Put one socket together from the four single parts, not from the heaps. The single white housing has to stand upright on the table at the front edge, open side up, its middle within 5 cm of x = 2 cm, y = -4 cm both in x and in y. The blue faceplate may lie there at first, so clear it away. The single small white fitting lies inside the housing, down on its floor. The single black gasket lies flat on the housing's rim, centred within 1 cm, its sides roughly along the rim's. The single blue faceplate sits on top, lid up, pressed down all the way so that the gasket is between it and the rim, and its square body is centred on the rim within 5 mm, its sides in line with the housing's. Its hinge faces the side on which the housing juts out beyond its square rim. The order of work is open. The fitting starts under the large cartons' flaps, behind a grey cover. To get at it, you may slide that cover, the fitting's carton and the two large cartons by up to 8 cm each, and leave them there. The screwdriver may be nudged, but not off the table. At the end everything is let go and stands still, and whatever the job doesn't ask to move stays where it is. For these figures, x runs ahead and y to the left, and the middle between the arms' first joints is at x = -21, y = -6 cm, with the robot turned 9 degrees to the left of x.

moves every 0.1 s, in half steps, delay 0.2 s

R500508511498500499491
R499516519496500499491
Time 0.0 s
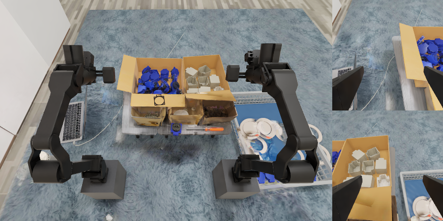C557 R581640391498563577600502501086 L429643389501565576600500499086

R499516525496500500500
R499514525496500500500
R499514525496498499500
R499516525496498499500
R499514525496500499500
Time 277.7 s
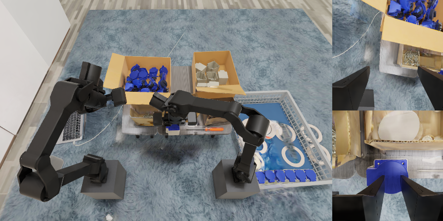C557 R510691355500597525600499503021 L445655356514588546597478513069

R500510500
R500510500
R502512501
R500500500
R500500500500500500500
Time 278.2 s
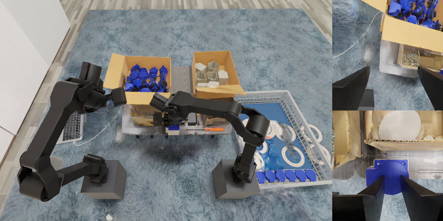C557 R510691356499596526600500503021 L445655356514588546597478513069

hold
R500504500
R502504501
R501504498
R501478498
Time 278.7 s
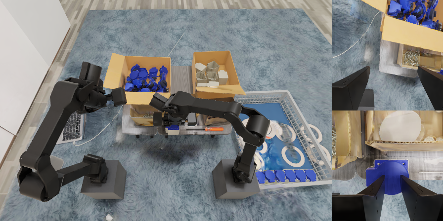C557 R510691356499596526600501503021 L445655356514588546597478513069

R503452499
R509430493504496500511
R524424481508492496511
R541422475511488498516
R556422469514486497508
R548450479511490498512
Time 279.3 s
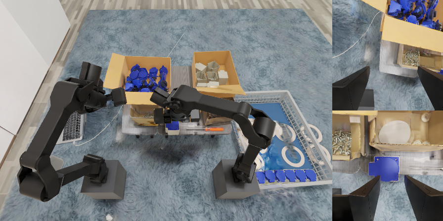C557 R514676352499595530600499508036 L445655356514588546597478513069

R534474489508494501505
R525488494506494502500
R525486494508494501500
R525486494508496501500
R525484494508496501500
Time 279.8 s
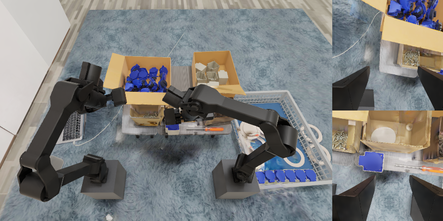C557 R523667349496593537599499515047 L445655356514588546597478513069

R523488496504496500500
R523488496506496500507
R525488494506496502507
R525488494506496502500
R525488494506496500500
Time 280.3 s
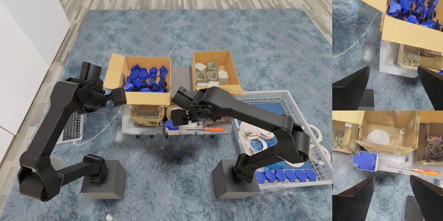C557 R529664348493590542598499518054 L445655356514588546597478513069

R525488494506496500500
R525488494506496500500
R525490494506496500500
R518492496
R516492497504496501506
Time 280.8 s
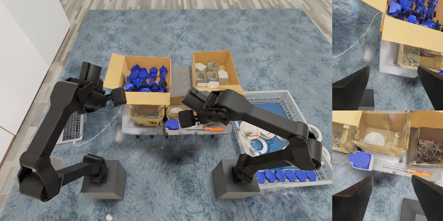C557 R535661347491588547598499521054 L445655356514588546597478513069

R516492497504496501506
R516492497
R514494497504498501500
R514494497
R511494498503498499500
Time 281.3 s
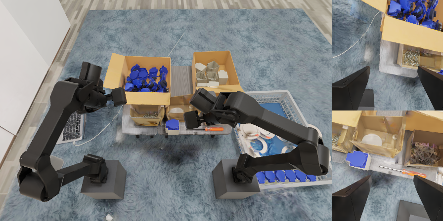C557 R539659346489586549597499524060 L445655356514588546597478513069

R511494500503498499500
R509496499
R510496497502498501500
R510496497
R509496499502500501500
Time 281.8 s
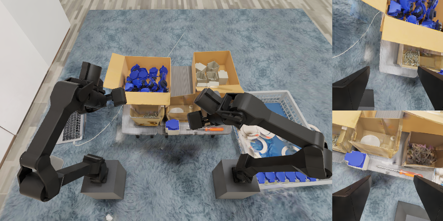C557 R541657345488585551597499525060 L445655356514588546597478513069

R507496498502500501500
R509496499504498501500
R509496499
R509496499
R507496498502498501500
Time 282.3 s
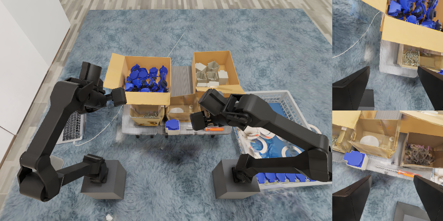C557 R544656345486584552596499527060 L445655356514588546597478513069

R509494499
R509496499
R504498500
hold
hold
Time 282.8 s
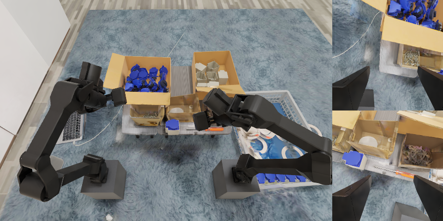C557 R545655345486584553596499527060 L445655356514588546597478513069

hold
hold
hold
hold
hold
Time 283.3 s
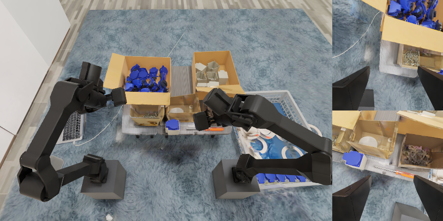C557 R545655345486584553596499527060 L445655356514588546597478513069

hold
hold
hold
hold
hold
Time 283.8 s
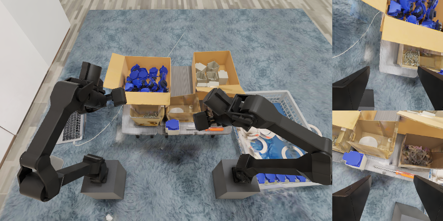C557 R545655345486584553596499527060 L445655356514588546597478513069

hold
hold
hold
hold
hold
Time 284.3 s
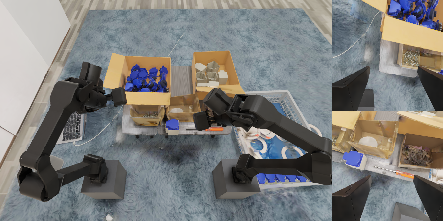C557 R545655345486584553596499527060 L445655356514588546597478513069

done
